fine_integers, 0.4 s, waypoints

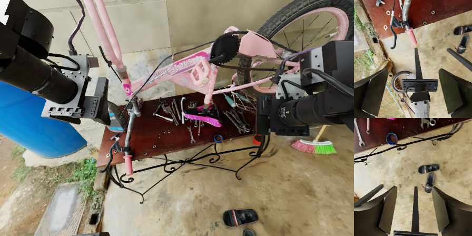R 333 -212 233, 63 6 -78, 5 -100 -3, 59. L 268 274 313, 46 1 -89, 1 -100 0, 87. Camera 54 -2 558, 68 14 -72, 13 -99 -7
33301,-21194,23269,-29192,-594,-10281,5933,26825,27393,31348,-30455,-206,-7501,8700

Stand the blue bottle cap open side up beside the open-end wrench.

44286,-12699,11914,-26733,-1278,-14681,5806,26824,27392,31348,-30456,-206,-7501,8700
